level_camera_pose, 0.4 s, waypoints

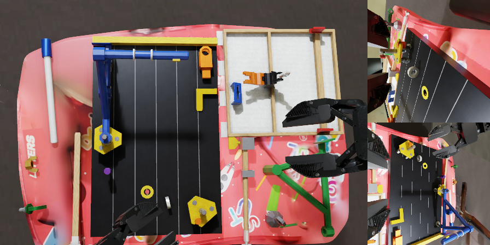R 233 660 63, -76 65 -4, -5 0 100, 50. L 23 761 -85, 68 60 42, -51 -2 86, 41. Camera 858, 8 99 14, 100 -8 0
R558665266424565496495500600050 L506690229568560542449498586041

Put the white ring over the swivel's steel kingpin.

L498690233572565525469497595046
